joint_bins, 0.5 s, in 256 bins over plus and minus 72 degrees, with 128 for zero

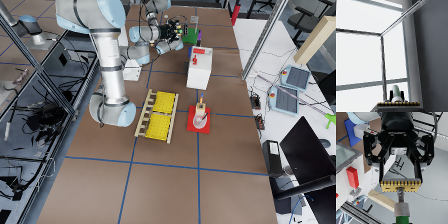R joints 16 -75 128 -36 55 -90, 421 -93 422, 77 59 -23, -8 45 89, 18. L joints -27 -138 -62 -234 -88 -110, 414 -25 387, 15 -86 48, -6 48 88, 58. Camera 422 -1125 1014, -3 57 -82, 100 8 1

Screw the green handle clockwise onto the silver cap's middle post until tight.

127 130 126 128 127 128 1 128 128 128 128 128 128 52
